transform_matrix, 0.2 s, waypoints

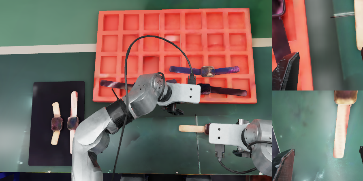R 192 -189 129, -2 7 -100, 99 -12 -2, 54. L 301 -55 87, -11 -50 -86, -99 12 5, 49. Camera 158 9 845, 24 9 -97, 0 -100 -9
right matrix: 0.118 0.993 -0.016 0.192 0.991 -0.117 0.067 -0.189 0.065 -0.024 -0.998 0.129; gripper: 0.054
left matrix: -0.076 -0.991 -0.106 0.301 -0.858 0.119 -0.499 -0.055 0.507 0.053 -0.860 0.087; gripper: 0.049

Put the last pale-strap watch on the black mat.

right matrix: 0.122 0.992 -0.028 0.185 0.990 -0.120 0.073 -0.194 0.069 -0.036 -0.997 0.136; gripper: 0.055
left matrix: -0.076 -0.992 -0.104 0.292 -0.859 0.118 -0.498 -0.070 0.507 0.051 -0.861 0.087; gripper: 0.050
